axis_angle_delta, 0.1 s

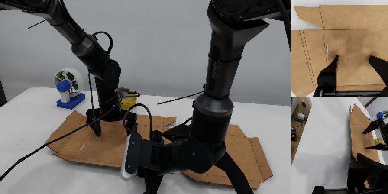R 251 37 30, 39 65 -66, 84 4 54, 16. L 391 139 16, 14 -1 -99, 1 -100 1, 91. Camera -167 -73 435, 88 18 -45, 20 -98 0

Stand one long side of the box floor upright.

right position: 0.9 0.1 0.2; rotation: 0.43 -0.34 -0.84 1.2; gripper: 0.8
left position: -0.7 0.4 -0.9; rotation: 0.23 0.95 0.19 1.7; gripper: 9.0
